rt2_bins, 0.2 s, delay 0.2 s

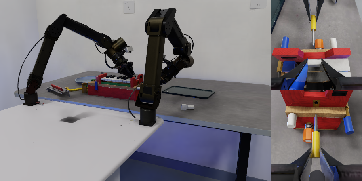R 308 -229 83, 2 71 -71, 100 -2 2, 12. L 307 -97 116, -2 -71 -71, -100 1 1, 20. Camera -817 -631 371, 88 40 -26, 41 -91 -1

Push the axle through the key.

0 128 130 128 128 128 128 255 128 128 128 128 128 128 255
